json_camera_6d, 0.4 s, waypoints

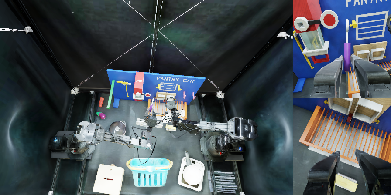R 152 94 1169, -19 -30 94, 95 -30 9, 26. L 25 72 1042, 12 -84 52, 98 17 5, 11. Camera 1244, 5 -44 -89
{"right": {"position": [0.152, 0.094, 1.169], "rotation": [-0.250, -0.908, -0.337, 0.950, -0.297, 0.095], "gripper": 0.026}, "left": {"position": [0.025, 0.072, 1.042], "rotation": [0.132, -0.509, -0.851, 0.984, 0.172, 0.050], "gripper": 0.011}}

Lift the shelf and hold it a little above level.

{"right": {"position": [0.146, 0.079, 1.204], "rotation": [-0.135, -0.876, -0.463, 0.984, -0.173, 0.040], "gripper": 0.026}, "left": {"position": [0.009, 0.039, 1.060], "rotation": [0.055, -0.552, -0.832, 0.996, 0.087, 0.009], "gripper": 0.000}}
